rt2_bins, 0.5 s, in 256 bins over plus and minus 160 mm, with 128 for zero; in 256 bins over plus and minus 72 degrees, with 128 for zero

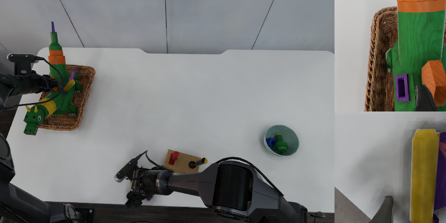R 114 94 13, 6 6 -100, 73 -68 0, 81. L 445 443 188, 61 -1 -79, -3 -100 0, 34. Camera -3 -1 855, 44 3 -90, 1 -100 -3

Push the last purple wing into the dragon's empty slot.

0 130 128 129 128 128 127 210 128 128 128 128 128 128 165
